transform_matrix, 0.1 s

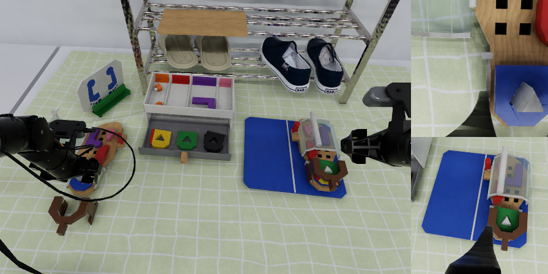R 292 -263 209, 63 7 -77, 9 -100 -2, 59. L 293 315 35, 22 -1 -98, -2 -100 1, 66. Camera -20 18 579, 64 1 -77, 5 -100 2
right matrix: 0.772 0.090 0.629 0.292 0.059 -0.996 0.070 -0.263 0.633 -0.018 -0.774 0.209; gripper: 0.059
left matrix: 0.976 -0.025 0.217 0.293 -0.023 -1.000 -0.011 0.315 0.217 0.006 -0.976 0.035; gripper: 0.066

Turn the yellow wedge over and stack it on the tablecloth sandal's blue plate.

right matrix: 0.799 0.090 0.594 0.348 0.053 -0.995 0.080 -0.215 0.599 -0.032 -0.800 0.222; gripper: 0.063
left matrix: 0.976 0.033 0.217 0.292 0.043 -0.998 -0.039 0.312 0.216 0.047 -0.975 0.056; gripper: 0.068
